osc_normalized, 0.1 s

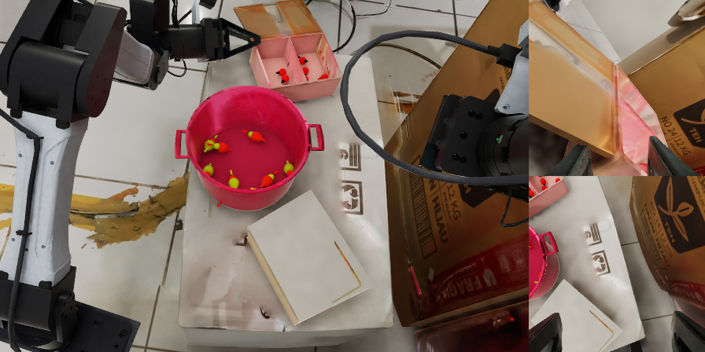R 274 -176 653, 48 2 -88, -1 -100 -2, 70. L 537 124 401, 48 -87 -12, -46 -36 81, 36. Camera -6 -5 1049, 42 4 -91, 29 -95 10

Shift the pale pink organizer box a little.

[0.000, 0.000, 0.000, 0.000, 0.000, 0.000, -0.44, -0.009, -0.005, 0.022, 0.084, -0.178, -0.034, 0.28]
